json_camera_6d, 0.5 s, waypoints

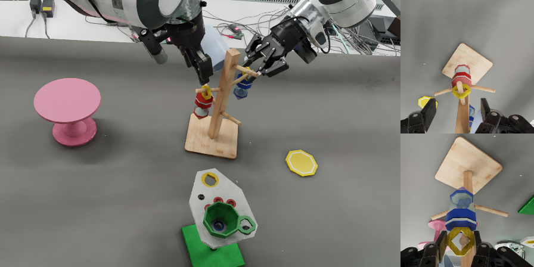R 129 -166 889, -70 66 27, 48 72 -50, 38. L -6 -146 770, 17 50 85, -49 -70 52, 62. Camera 787, 14 -64 -75
{"right": {"position": [0.129, -0.166, 0.889], "rotation": [0.524, 0.226, 0.821, 0.479, 0.719, -0.504], "gripper": 0.038}, "left": {"position": [-0.006, -0.146, 0.770], "rotation": [-0.854, 0.504, -0.128, -0.491, -0.702, 0.515], "gripper": 0.062}}

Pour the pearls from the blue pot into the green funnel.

{"right": {"position": [0.165, -0.179, 0.885], "rotation": [0.534, 0.206, 0.820, 0.502, 0.703, -0.504], "gripper": 0.000}, "left": {"position": [-0.006, -0.146, 0.770], "rotation": [-0.854, 0.504, -0.129, -0.492, -0.702, 0.515], "gripper": 0.063}}
